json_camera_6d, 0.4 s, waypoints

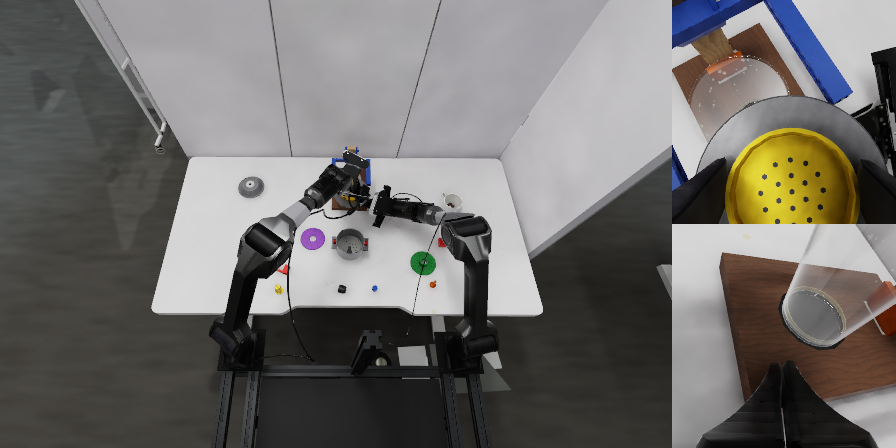R 101 -70 1192, -75 -16 64, 29 -95 11, 0. L 52 -112 1083, 24 1 97, 85 48 -22, 72. Camera 1043, 1 -47 -88
{"right": {"position": [0.101, -0.070, 1.192], "rotation": [-0.594, -0.270, -0.758, 0.291, -0.950, 0.110], "gripper": 0.000}, "left": {"position": [0.052, -0.112, 1.083], "rotation": [0.469, -0.877, -0.106, 0.849, 0.481, -0.218], "gripper": 0.072}}

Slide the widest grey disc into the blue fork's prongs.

{"right": {"position": [0.101, -0.070, 1.192], "rotation": [-0.594, -0.270, -0.758, 0.292, -0.950, 0.110], "gripper": 0.000}, "left": {"position": [0.048, -0.120, 1.090], "rotation": [0.475, -0.875, -0.097, 0.848, 0.484, -0.217], "gripper": 0.030}}
